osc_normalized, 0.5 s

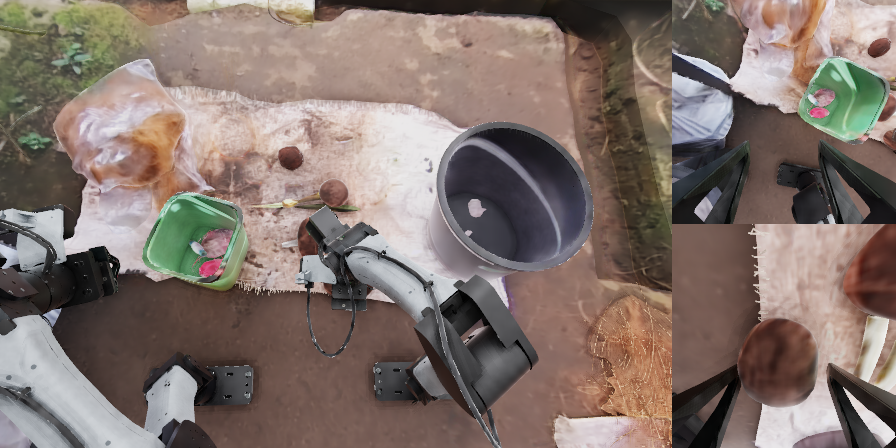R 198 -75 27, 0 -1 -100, 100 -6 0, 89. L 173 331 266, 44 9 -89, 21 -98 1, 73. Camera 22 -28 850, 35 -3 -94, -2 -100 2

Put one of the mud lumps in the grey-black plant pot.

[-0.008, -0.001, -0.002, -0.001, 0.007, -0.004, 0.56, 0.000, 0.000, 0.000, 0.000, 0.000, 0.000, -0.48]
